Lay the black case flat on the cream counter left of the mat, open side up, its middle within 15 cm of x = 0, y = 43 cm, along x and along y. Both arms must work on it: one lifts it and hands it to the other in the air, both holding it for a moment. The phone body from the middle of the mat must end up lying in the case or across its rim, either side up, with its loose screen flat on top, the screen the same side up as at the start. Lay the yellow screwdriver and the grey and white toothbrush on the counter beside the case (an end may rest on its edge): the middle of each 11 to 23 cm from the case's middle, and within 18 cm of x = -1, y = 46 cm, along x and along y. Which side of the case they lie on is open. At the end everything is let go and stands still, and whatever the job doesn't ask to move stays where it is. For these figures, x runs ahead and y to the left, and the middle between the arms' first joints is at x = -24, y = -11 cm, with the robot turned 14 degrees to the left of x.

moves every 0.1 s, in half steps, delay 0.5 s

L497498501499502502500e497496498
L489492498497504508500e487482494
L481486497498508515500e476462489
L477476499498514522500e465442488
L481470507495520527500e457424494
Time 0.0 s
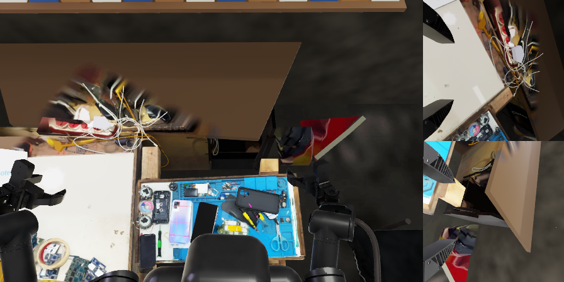C566 R588801363474558578595501531095e582765234 L372772332527582551588500452095e392738229

L493466519492528531500e454408506
L513468532492534531500e454396521
L539476546492540528500e460392536
L573490556492546523500e470392559
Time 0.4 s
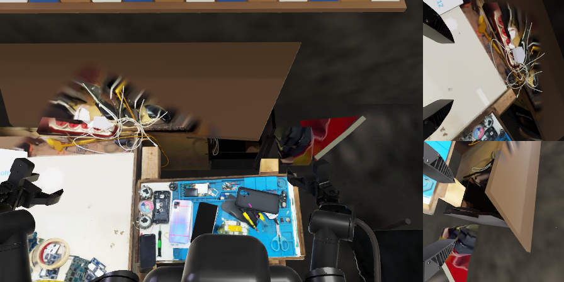C566 R588801363474558578595501531095e582765234 L369769332523584549585506448095e388733228

L610508562493550519500e481400578
L648532558491554511500e495414598
L688556548487556501500e510432615
L712574528485554493500e523454624
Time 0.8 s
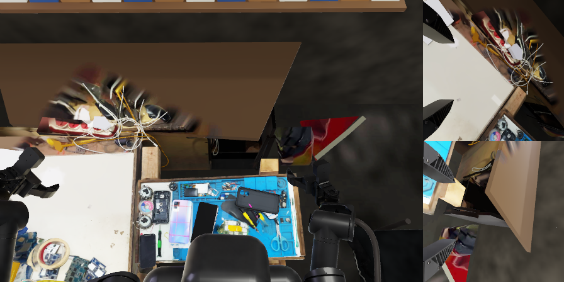C566 R588801363474558578595501531095e582765234 L370762338515590542570521431095e380714231

L728584502485552486500e535476624
L735588476484548480500e546496619
L731584452482542477500e552514609
L714572434483536475500e554528594
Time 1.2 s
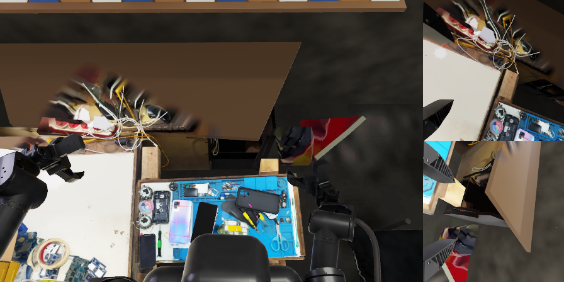C566 R588801363474558578595501531095e582765234 L396764351519593532538523410095e377695248

L690558428483528475500e551534577
L656544429483522478500e545534559
L615528442487514483500e535528541
L565516465493508489500e519516522
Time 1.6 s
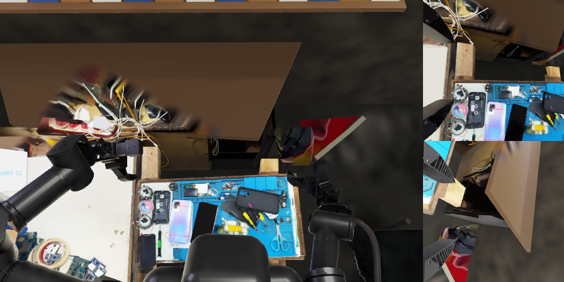C566 R588801363474558578595501531095e582765234 L443779352538592513506512401095e384690272

L526506486498504496500e507508507
L504502498
hold
hold
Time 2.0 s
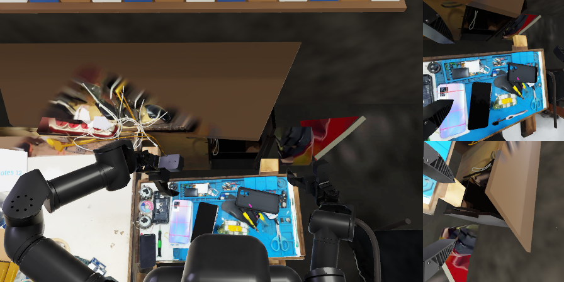C566 R588801363474558578595501531095e582765234 L479790338554584495488501401095e394696287

hold
R493496500501494498500e510498499
R471486498503476495500e534492498
R440478486504452490500e566480497
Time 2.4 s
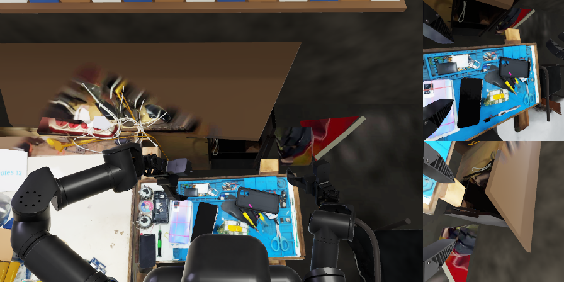C566 R588801363474558578595501531095e582765234 L485791336556582492486500401095e396698289

R421482464501432484500e589468497
R412496433496420481500e603456499
R417512400488416481500e604444500
R436526377481418481500e598438503
R463532372477428483500e584440506
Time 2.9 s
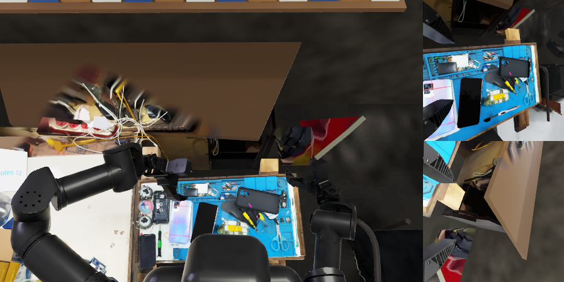C566 R584799362466557575590498543095e587763234 L485791335556582492486500401095e396698289

R485528389481444485500e562448506
R497520427486466491500e538466503
R500510467493486496500e515486502
R499504490
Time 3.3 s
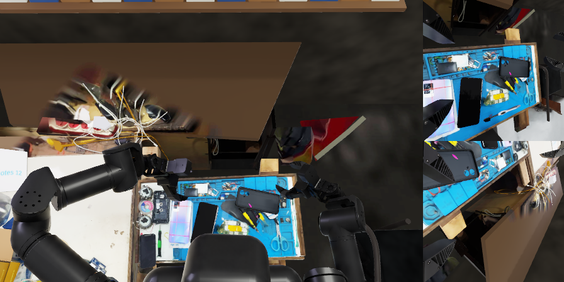C566 R566798346439566544552492585095e606755233 L485791335556582492486500401095e396698289

hold
hold
hold
hold
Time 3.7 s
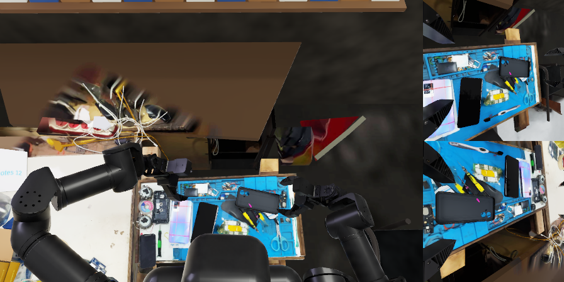C566 R563802328434574514520499598095e618746234 L485791335556582492486500401095e396698289

R497510501
R494518501
R487534501500502500500
R482548503
R480554502499502502500
R483554504
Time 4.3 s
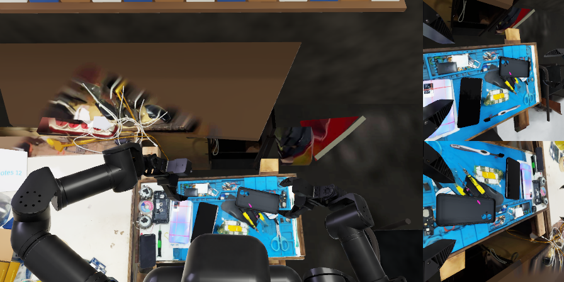C566 R563802327435575513519500598095e618746235 L485791335556582492486500401095e396698289

R491546504
R494540501500502500500
R499528502
R499518502
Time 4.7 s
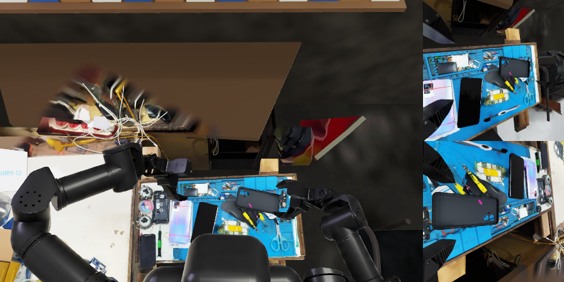C566 R560810327435575513520500598095e616748235 L485791335556582492486500401095e396698289

R500508504502500501462
R498502503502500501462
R499500502500502500466
R499500502500502500476
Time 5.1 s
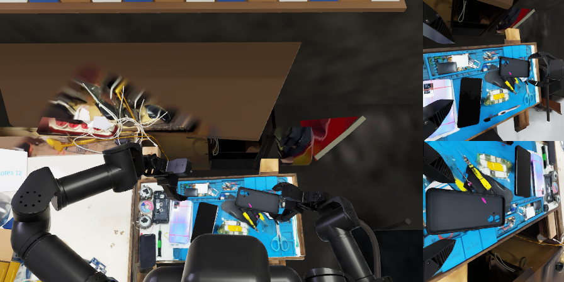C566 R559819327435575513520500598095e613750236 L485791335556582492486500401095e396698289

R499500502502500501476
R501500503502500501476
R501492503
R501482503
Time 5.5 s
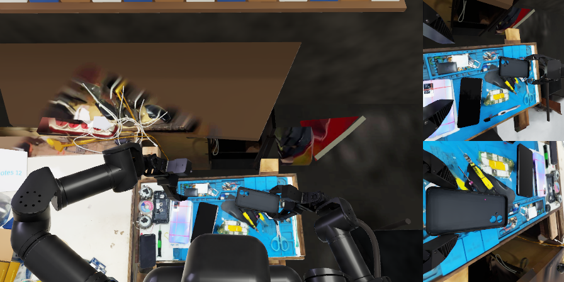C566 R558821327435575513521500598081e612751237 L485791335556582492486500401095e396698289

R501456503
R502436501
R501438503
R499450502
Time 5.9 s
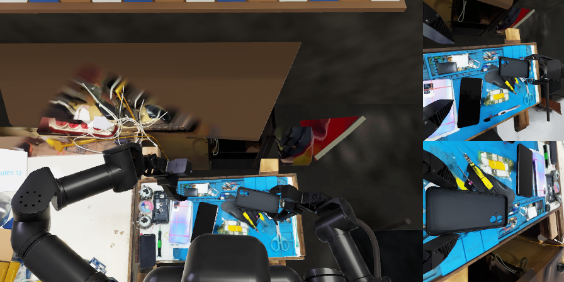C566 R558821327435575514521500598081e612751236 L485791335556582492486500401095e396698289

R499474502
R501490503
hold
hold
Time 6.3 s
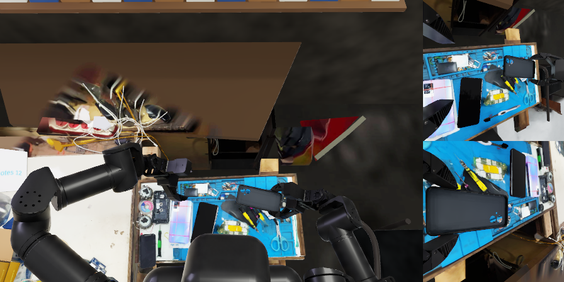C566 R559812327435575514521500598081e614749235 L485791335556582492486500401095e396698289

R489498502
R479498503
R455498504500498500490
R439498506500496500490
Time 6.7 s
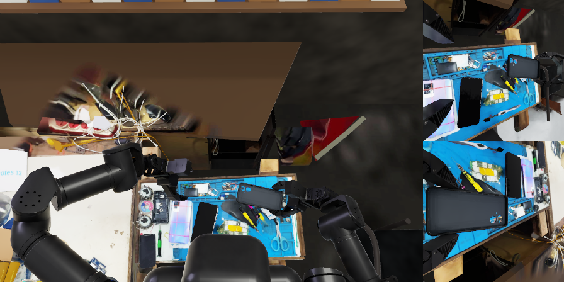C566 R558807327435575514521500598081e615748235 L485791335556582492486500401095e396698289

R426496508
R425496510502496501490
R422496507
R424496508503496499490
R422496507
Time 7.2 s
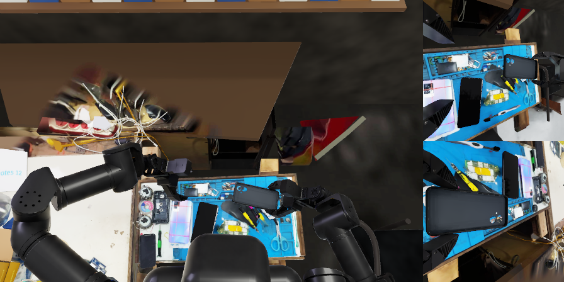C566 R553808328435575513521501598081e614750236 L485791335556582492486500401095e396698289

R422496507502496501490
R423496506501494503490
R432498507
R455500507
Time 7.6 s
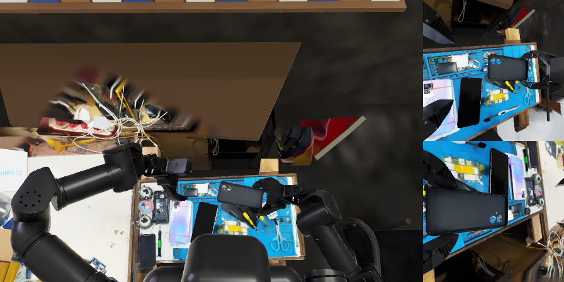C566 R538808329435575512518501598081e608754241 L485791335556582492486500401095e396698289

R464494505
R468490506501498498490
R466486505
R473488505
